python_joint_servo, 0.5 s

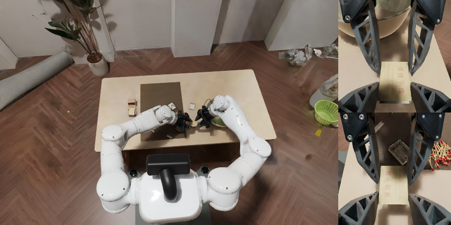R joints -34 -42 26 -71 13 9 74, 459 -185 70, -3 51 -86, 100 6 0, 37. L joints 23 -75 5 -66 -52 16 -31, 457 -152 69, 5 -74 -67, -100 -7 0, 37. Camera -118 -1 1262, 49 -1 -87, -3 -100 -1
right.servo_j([-0.594, -0.727, 0.446, -1.238, 0.225, 0.155, 1.289])
right.gripper.move(0.037)
left.servo_j([0.401, -1.304, 0.095, -1.150, -0.910, 0.287, -0.544])
left.gripper.move(0.037)

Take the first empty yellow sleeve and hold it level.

right.servo_j([-0.594, -0.727, 0.446, -1.238, 0.226, 0.155, 1.289])
right.gripper.move(0.035)
left.gripper.move(0.047)
